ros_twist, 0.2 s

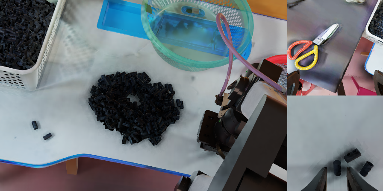R 122 -341 14, 0 1 -100, -54 -84 0, 23. L 276 277 321, 49 0 -87, 1 -100 1, 90. Camera -40 -31 759, 36 -24 -90, -26 -95 15

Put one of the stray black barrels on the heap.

right_twist: {linear: {x: 0.001, y: 0.000, z: 0.002}, angular: {x: 0.00, y: 0.00, z: 0.00}}
right_gripper: {position: 0.023}
left_twist: {linear: {x: 0.000, y: 0.000, z: 0.000}, angular: {x: 0.00, y: 0.00, z: 0.00}}
left_gripper: {position: 0.090}
